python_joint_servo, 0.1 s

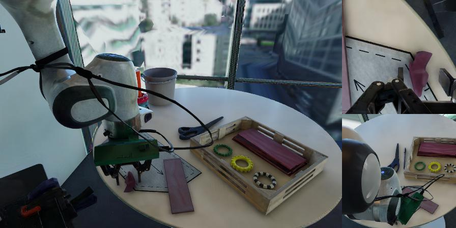R joints -8 13 5 -158 0 171 -64, 379 -13 17, -1 0 -100, -89 46 1, 53. Camera 202 -431 463, 54 69 -47, 78 -62 -1
arm.servo_j([-0.135, 0.235, 0.093, -2.757, 0.000, 2.986, -1.113])
arm.gripper.move(0.053)

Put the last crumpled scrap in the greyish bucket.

arm.servo_j([-0.110, 0.252, 0.073, -2.756, -0.015, 3.015, -1.091])
